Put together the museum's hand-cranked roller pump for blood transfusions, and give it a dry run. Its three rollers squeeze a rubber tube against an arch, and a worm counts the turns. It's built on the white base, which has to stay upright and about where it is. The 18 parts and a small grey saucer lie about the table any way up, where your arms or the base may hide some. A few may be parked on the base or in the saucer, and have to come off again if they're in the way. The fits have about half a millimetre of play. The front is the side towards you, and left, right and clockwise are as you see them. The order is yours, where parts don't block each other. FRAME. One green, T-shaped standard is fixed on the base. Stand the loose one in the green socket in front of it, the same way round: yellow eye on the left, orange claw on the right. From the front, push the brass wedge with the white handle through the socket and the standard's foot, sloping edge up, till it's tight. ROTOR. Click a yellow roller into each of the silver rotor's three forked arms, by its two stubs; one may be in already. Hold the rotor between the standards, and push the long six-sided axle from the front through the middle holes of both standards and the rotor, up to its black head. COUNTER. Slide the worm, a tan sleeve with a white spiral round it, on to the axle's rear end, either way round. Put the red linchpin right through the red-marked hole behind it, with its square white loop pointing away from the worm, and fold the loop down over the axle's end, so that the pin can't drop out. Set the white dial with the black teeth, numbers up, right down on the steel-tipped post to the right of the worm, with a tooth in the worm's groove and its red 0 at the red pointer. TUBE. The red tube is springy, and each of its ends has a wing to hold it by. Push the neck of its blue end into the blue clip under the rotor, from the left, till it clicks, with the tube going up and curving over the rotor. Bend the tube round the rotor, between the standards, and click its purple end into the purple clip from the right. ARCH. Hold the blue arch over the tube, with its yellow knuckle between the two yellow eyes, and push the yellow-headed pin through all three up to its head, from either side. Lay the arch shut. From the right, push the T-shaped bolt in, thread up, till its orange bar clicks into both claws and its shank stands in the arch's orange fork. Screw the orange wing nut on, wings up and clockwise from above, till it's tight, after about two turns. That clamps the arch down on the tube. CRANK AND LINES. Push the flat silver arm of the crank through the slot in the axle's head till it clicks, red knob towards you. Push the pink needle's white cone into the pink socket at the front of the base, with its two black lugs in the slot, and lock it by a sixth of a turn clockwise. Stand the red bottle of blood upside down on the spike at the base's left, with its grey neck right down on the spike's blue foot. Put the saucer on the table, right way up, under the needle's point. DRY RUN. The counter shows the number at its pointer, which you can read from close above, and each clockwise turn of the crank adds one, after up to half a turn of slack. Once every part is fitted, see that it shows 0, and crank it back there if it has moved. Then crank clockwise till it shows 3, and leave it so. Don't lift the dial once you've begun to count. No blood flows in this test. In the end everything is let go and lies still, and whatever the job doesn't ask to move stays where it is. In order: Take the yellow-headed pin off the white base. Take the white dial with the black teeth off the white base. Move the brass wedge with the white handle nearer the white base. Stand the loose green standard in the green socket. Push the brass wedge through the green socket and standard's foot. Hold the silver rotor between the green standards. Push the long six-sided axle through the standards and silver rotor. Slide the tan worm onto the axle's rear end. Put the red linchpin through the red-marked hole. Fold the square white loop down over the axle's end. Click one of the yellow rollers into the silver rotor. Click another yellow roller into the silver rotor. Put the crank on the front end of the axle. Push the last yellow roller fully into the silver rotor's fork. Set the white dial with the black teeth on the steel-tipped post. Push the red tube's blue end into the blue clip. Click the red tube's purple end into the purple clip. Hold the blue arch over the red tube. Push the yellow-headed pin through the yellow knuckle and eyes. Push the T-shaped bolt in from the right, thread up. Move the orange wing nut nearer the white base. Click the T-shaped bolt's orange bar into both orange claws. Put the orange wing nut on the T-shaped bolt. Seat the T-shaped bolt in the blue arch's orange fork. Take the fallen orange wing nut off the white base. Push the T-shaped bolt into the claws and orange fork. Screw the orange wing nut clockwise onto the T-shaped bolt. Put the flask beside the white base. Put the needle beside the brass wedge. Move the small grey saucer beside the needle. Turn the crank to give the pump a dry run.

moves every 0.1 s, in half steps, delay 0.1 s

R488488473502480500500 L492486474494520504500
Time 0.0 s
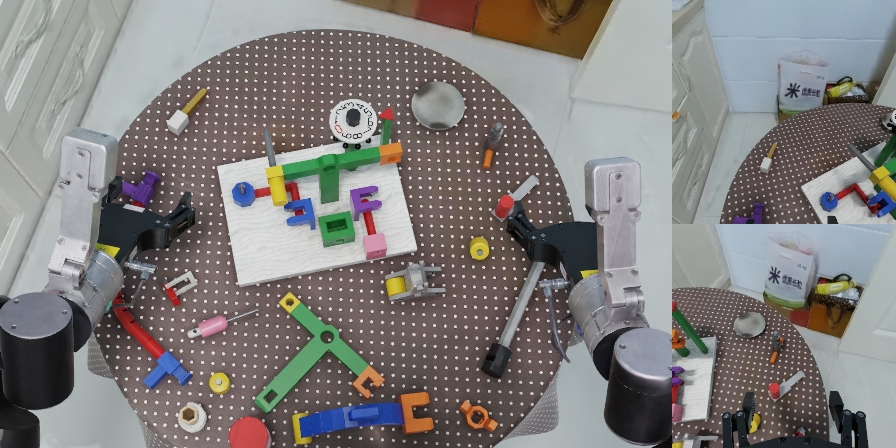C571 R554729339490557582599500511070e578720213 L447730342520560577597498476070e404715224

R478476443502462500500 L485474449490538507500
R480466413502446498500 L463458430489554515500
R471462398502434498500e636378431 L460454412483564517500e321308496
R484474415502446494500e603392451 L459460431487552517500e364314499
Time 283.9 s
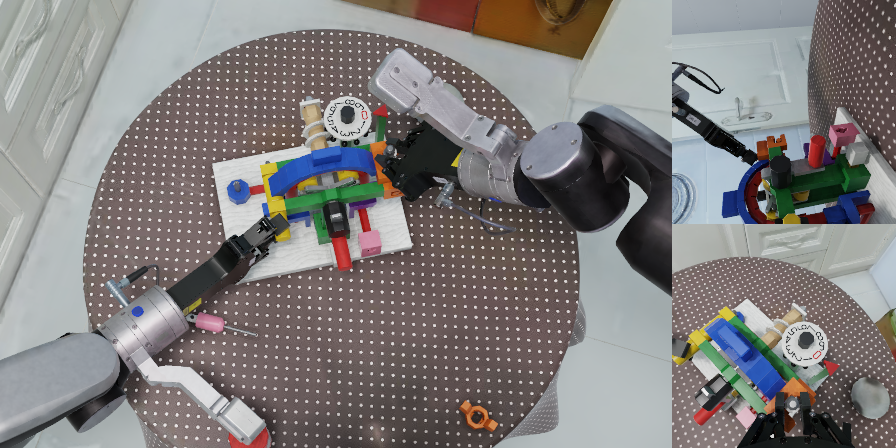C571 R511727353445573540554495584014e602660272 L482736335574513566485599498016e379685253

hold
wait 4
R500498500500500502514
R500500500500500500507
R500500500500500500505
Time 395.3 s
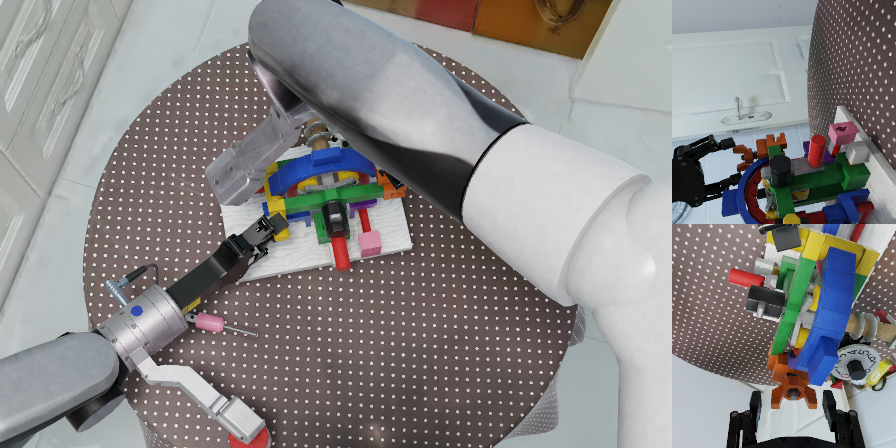C571 R510720350525596512451502587058e547631290 L482736336574513566485599498016e378685253

R511482509492432505500
R511490511492416507500
R511494507494412502500
R510492505496414500500
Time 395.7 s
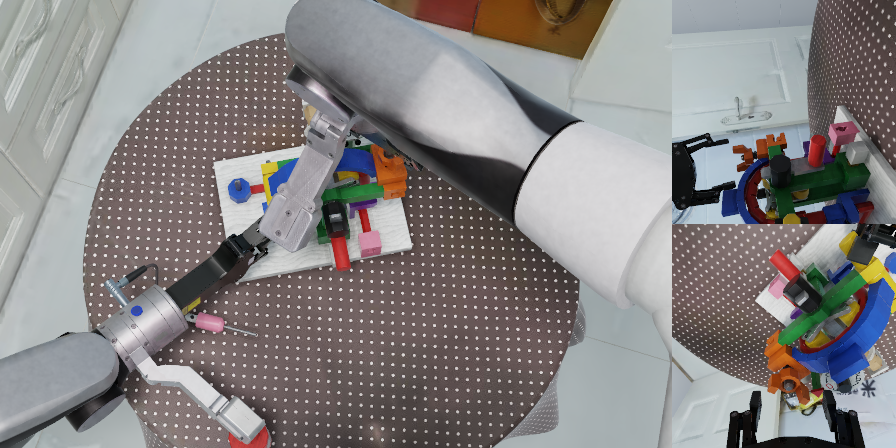C571 R510718351514598516413504549058e554628288 L482736336574513566485599498016e378685253

R508492503496412500500
R510494505496412498500
R508494503496412498500
R504496502496412500500
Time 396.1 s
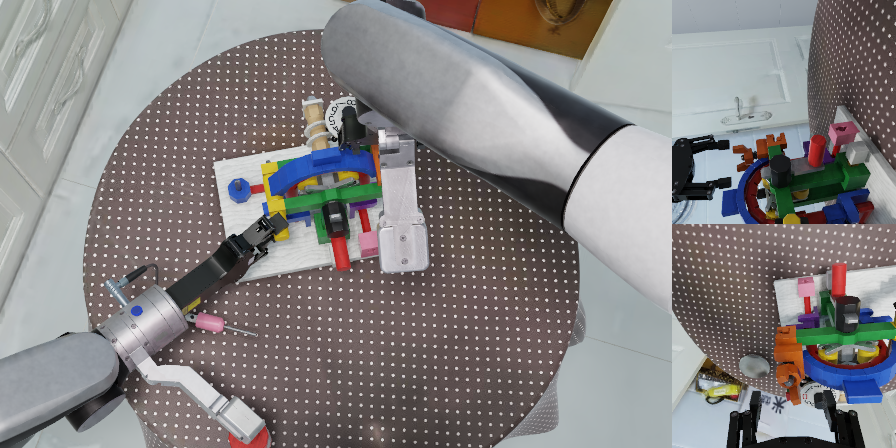C571 R510717351502598518401506484058e561627287 L482736336574513566485599498016e378685253

R506498502496414500500e553562511
R506500502494414500500
R504502500492406501500e500492498
R514498497492388495500
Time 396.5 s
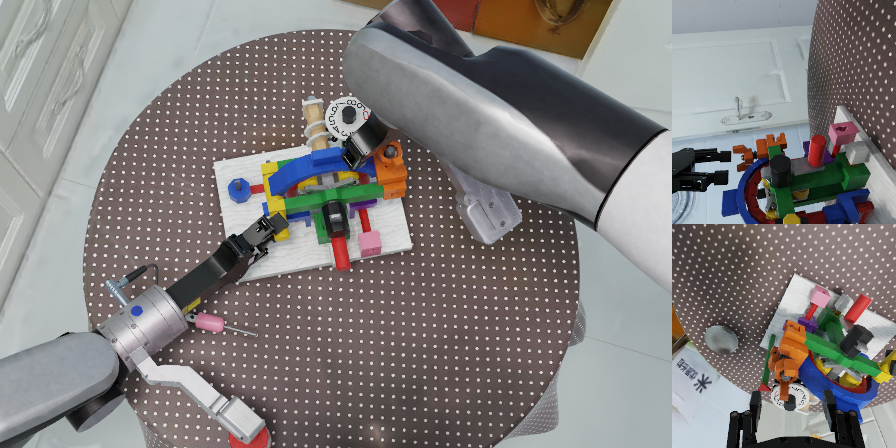C571 R509717352493598516420505440058e567633288 L482736336574513566485599498016e378685253

R522498493491368491500e461454491
R531498482489348485500e456462495
R544500469486334477500e456478499
R559502458484326469500e454496507
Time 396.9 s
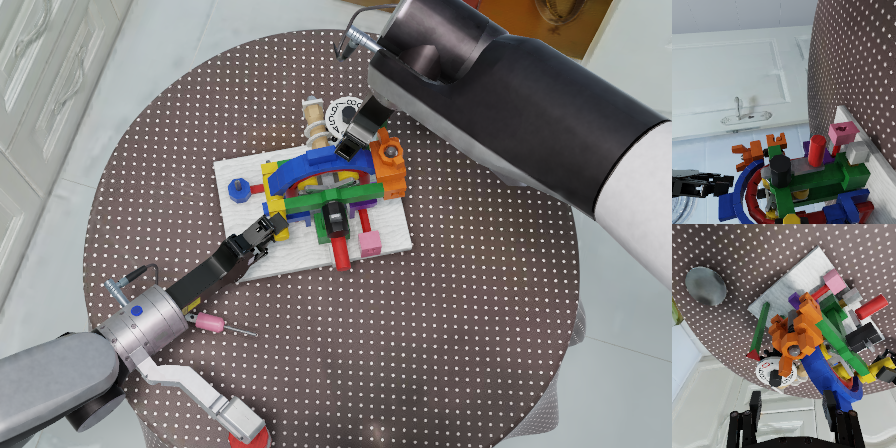C571 R503717357478596516459505409058e564630288 L482736336574513566485599498016e378685253

R569508455486344465500e459510511
R572514471490374469500e463520512
R547516489495432480500
R516516503500484494500
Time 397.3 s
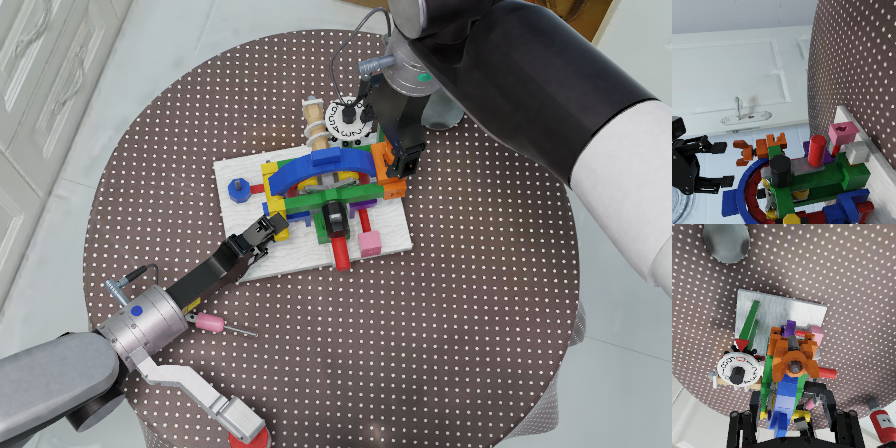C571 R510718351487599494543500410058e558631289 L482736336574513566485599498016e378685253

R504506506
R504502506
R504498506
R506498506
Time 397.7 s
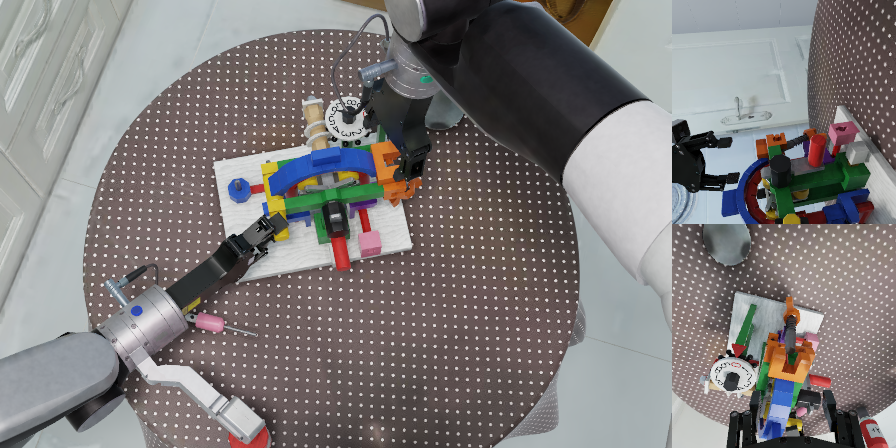C571 R510720351489599493546499411058e557632290 L481736336574513566485599498016e378685253

R506498506
R504498506
R504498506
R506498506
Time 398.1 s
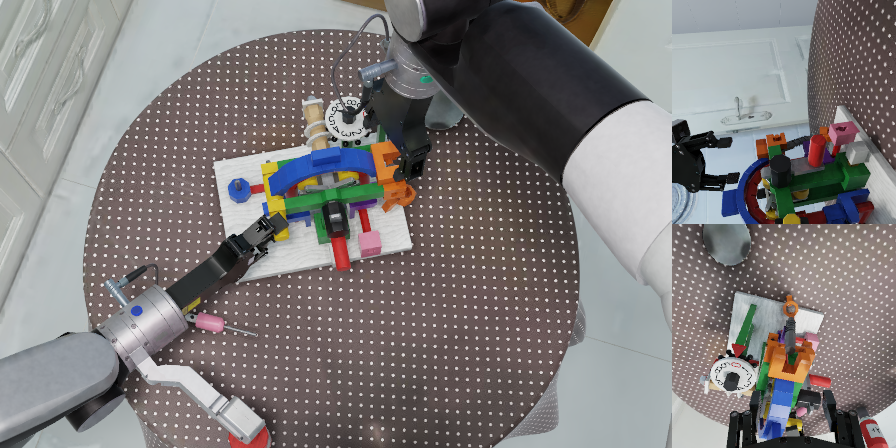C571 R510720351489599493546499411058e557632290 L481736336574513566485599498016e378685253

R506498506
R506498506
R506498506
R506498506
R504498506
R502498504
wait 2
